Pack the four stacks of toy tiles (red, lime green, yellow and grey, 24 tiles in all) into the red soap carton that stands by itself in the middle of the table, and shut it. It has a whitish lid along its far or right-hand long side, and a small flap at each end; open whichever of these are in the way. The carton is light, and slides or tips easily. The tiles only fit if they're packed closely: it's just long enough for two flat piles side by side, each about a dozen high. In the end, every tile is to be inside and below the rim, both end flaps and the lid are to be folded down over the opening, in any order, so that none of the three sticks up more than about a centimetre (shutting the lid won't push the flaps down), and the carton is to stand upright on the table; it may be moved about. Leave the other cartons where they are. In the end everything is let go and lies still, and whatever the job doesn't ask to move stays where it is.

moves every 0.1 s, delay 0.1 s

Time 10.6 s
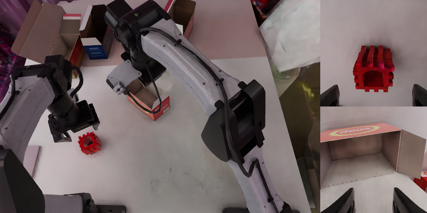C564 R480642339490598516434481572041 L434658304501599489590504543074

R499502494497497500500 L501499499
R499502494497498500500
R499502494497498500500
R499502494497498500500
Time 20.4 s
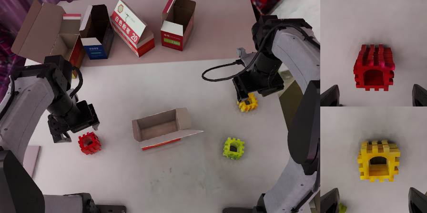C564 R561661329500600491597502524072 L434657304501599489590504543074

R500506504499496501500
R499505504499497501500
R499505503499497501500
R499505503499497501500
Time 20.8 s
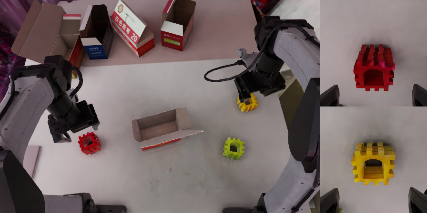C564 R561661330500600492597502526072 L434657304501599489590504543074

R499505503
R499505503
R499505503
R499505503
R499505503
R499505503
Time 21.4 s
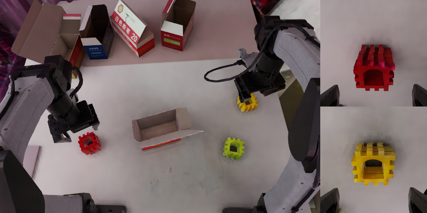C564 R561662330500600492596502527072 L434657304501599489590504543074

R499505503
R499502503
R499500502
R500499502
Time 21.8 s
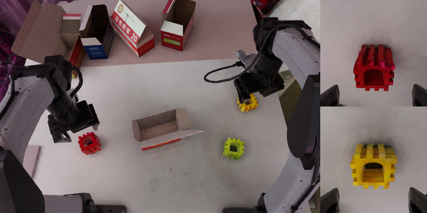C564 R561663330500600490596503528072 L434657304501599489590504543074

R500499502
R500499502
R500499502
R500499502
R500499502
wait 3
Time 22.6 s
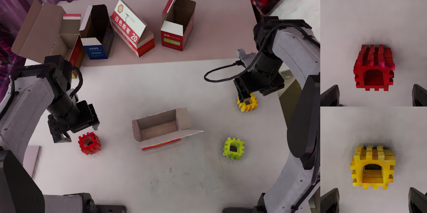C564 R561663331500600491596503528072 L434657304501599489590504543074

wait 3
R499514504504501500500
R500528509507501500500
R500537503506501500500
R499536498504501500500
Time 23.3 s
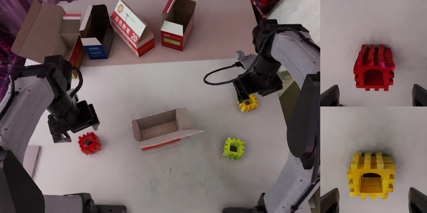C564 R561669331500600494596502528072 L434657304501599489590504543074

R499527500504501500500
R499519502504501500500
R500514501503501500500
R499513497
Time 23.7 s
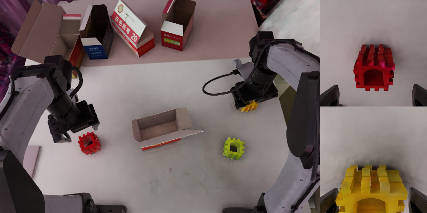C564 R561675331500600497596500528072 L434657304501599489590504543074

R499510494500501501495
R499508494499501501495
R499505495499501501492
R498505495499501501492
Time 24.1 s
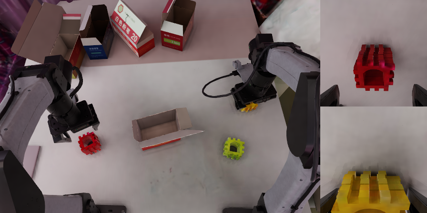C564 R561676331500600498596500528066 L434657304501599489590504543074

R498505494499501501492
R498505494499501501492
R499505494499501501492
R499505493499501501492
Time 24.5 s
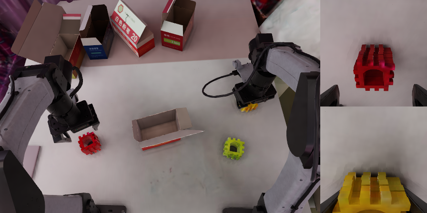C564 R561676332500600499596500528053 L434657304501599489590504543074

R498505493498501500492
R498505493498500501492
R499505493498501501495
R499505493498501500495
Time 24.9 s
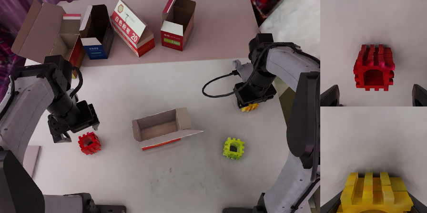C564 R561676332500600499596500528050 L434657304501599489590504543074

R498498490496501501506
R498491487493502501500
R496475486494505500500
R493459489496508499500
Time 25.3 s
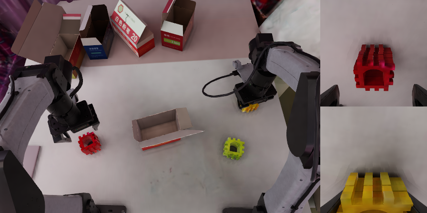C564 R561674331500600496596501528051 L434657304501599489590504543074

R475449485499509497500
R458439480501509496500
R443437475503509495500
R441439474503510494500
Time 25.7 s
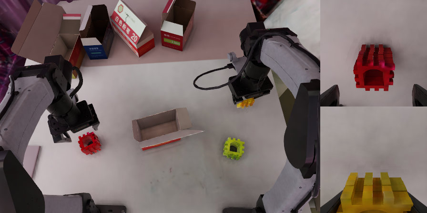C564 R549660329502600498597499525051 L434657304501599489590504543074

R441447474503513494500
R442452474503514494500
R439460475504514494500
R437465475505514494500
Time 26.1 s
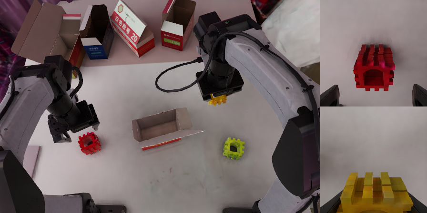C564 R525645323505600503597494522051 L434657304501599489590504543074

R435479477505513494500
R434493478504512494500
R442506481504510493500
R450510484505509493500
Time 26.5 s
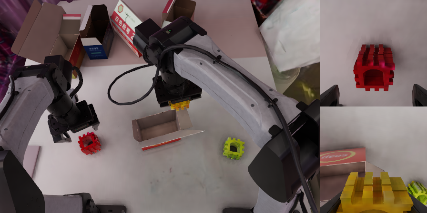C564 R499640316508599508598491519051 L434657304501599489590504543074

R466513488505508493500
R476514491504506493500
R491510496503505494500
R499504500503505496500
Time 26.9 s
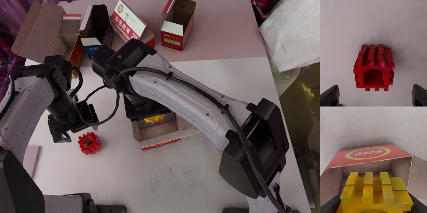C564 R487645311513599509597485517051 L434657304501599489590504543074

R504498502503504497500
R505496503504503498500
R505496502503503498500
R505497502503502498500
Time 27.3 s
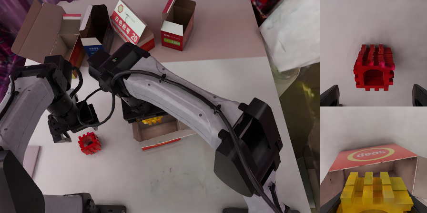C564 R487646311514599510598485515051 L434657304501599489590504543074

R505497501503502498500
R505497501503502498500
R505497501502502498500
R505497501502502498500
R505497501502502498500
R505497501502502498500
R505497501502502498500
R504497501502502498500
R503497500
R502498500
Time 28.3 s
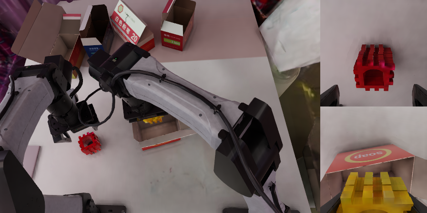C564 R488645312516598511598483513051 L434657304501599489590504543074

R501498500
R501498500
R501498500
R500498499
R500498499
R501498499
R501498499
R500498499
R500498499
R507509497498499497500
R514519494496498493500
R519529493494498492500 L500514504503499501500
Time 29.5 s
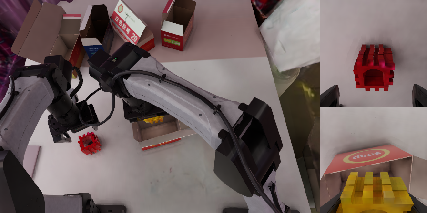C564 R490647311518598510597480513051 L434657304501599489590504543074

R519533494495498493500 L500527508507499501500
R514533498497498496500 L501539505507499501500
R511531502499499498500 L501542503508499501500
R507528504 L501535505508499501500
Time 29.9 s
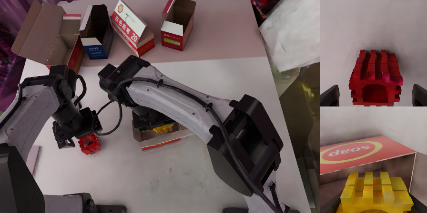C564 R495657308526596504595474515051 L434668301501599490590504543074

R504527504 L501528506508499501500
R505525501500499500500 L500518510508500501500
R506523499499498499500 L500513510507500501500
R506516499 L500510508506500501500
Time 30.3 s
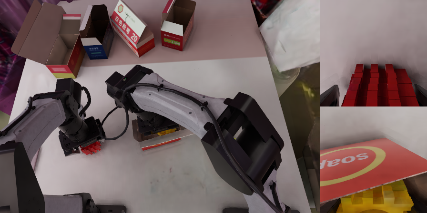C564 R497664308527596504595473514051 L434675301501600494590502543074

R507511500 L501509504504500500500
R506507501499499499509 L501507502502500500495
R506505501 L501505501501500500495
R506504500499499499514 L501505500501500501492
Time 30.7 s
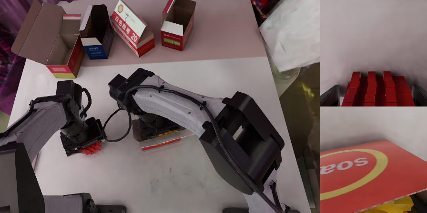C564 R498666308527596504595473515051 L435676301501600497590500544070

R506504500 L500505500500500501492
R506504500499499498496 L499504499500500502492
R507504499499499498492 L499504499500500502492
R509504497498499497495 L499504499500500502492
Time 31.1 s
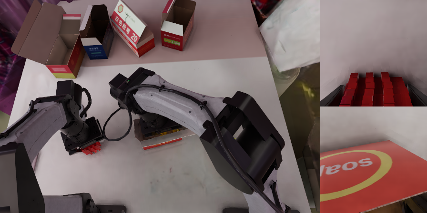C564 R498666309527596504595473515054 L435676302501600497590500544059

R511503495497499497500 L499504498499499501492
R513497493495499495500 L499505498499499501492
R515490490493499494500 L499504498499500501492
R508476492494499497500 L500504498499500501492
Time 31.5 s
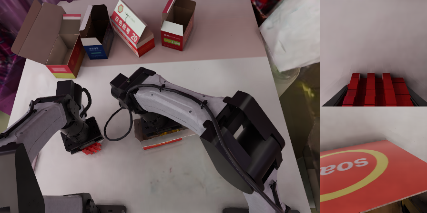C564 R500665308529596502595471515055 L435676302501600498590500544051

R498465494494498501500 L500504498499500501495
R491452496497498509500 L500497494496499501495
R487444495498498516500 L500490490492499501506
R499446493498498518504 L502473489493498502500
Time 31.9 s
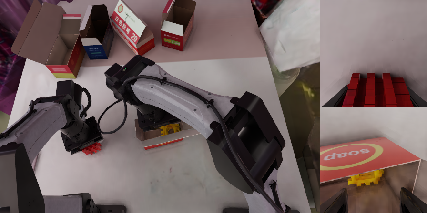C564 R496654309523597502596477516055 L435676301502600496590500544050

R509446495499498519500 L503457491496496503500
R533462497498501513505 L516441497500500506500
R550478500496502508500 L528432500501504507500
R565492502494504504505 L540431503500507508500
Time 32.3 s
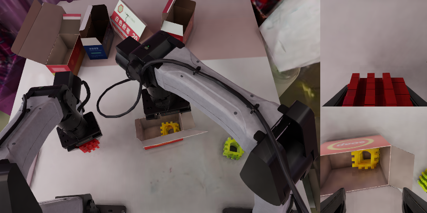C564 R504640311509600503599491511060 L440660302499600497591502541050

R570498503494505503500 L542434502499506509500
R569503502496507505505 L549442505500506509500
R567505500499509506500 L555449510502506509500
R558518486500512506505 L562472510502507509500
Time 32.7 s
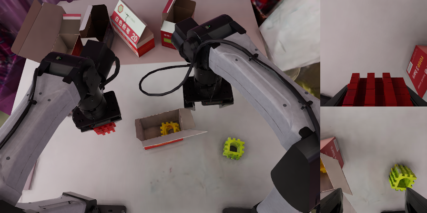C564 R530641313508600495600492497066 L459639307495600503596504527050

R548528475500513506500 L566490509501507509500
R528538460499511505505 L558509506499505510500
R512541456499508505500 L551518508499503511500
R499535462500505505500 L537521508500501511500
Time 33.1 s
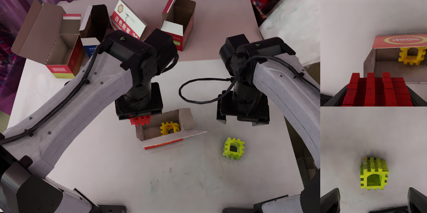C564 R545652300507599489598491483072 L482639310488599503598511515050

R495528469500504505500 L529520508500500510500
R493516486502503504500 L515512506502499507500
R493508495503502504500 L507504505503498505500
R493503501503501504500 L501499505503498503500
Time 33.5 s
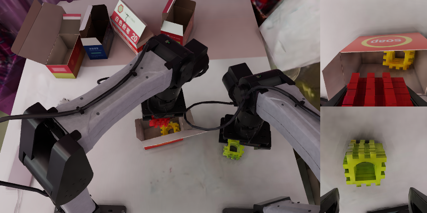C564 R545659292506599487598492480072 L489645310482598501597518513050

R494502500502500504500 L500498505503499503500
R494502498501500503500 L500498505503499502500
R495502497501500503500 L500499504502499503500
R495502497501500503500 L500499504502499503500
